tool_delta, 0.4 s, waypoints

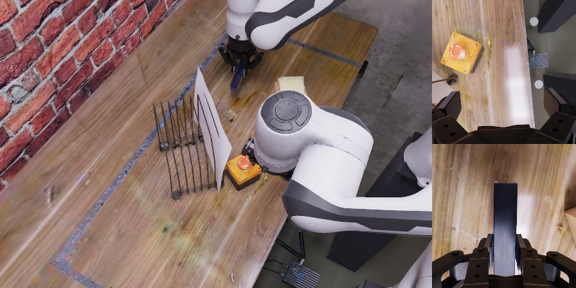R 72 873 827, 1 100 0, 95 -1 -32, 22. L 125 754 410, 8 97 23, 84 6 -55, 85. Camera 996, 0 84 54, 100 0 0

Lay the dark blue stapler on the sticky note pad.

R494619460501500473478 L500500500500500500500
